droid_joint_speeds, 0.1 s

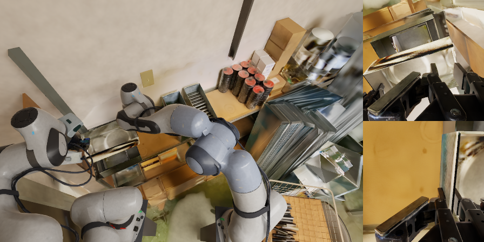R joints 42 41 12 -81 -2 124 22, 444 312 142, -6 11 -99, -50 86 13, 16. L joints 15 -66 21 -159 17 104 11, 214 459 341, 15 3 -99, -21 98 0, 30. Camera -84 13 1117, 53 2 -85, 8 -100 2

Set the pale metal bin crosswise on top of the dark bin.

[0.02, 0.04, -0.01, 0.06, -0.01, -0.05, 0.02, 0.36, 0.00, 0.00, 0.00, 0.00, 0.00, 0.00, 0.00, 0.66]
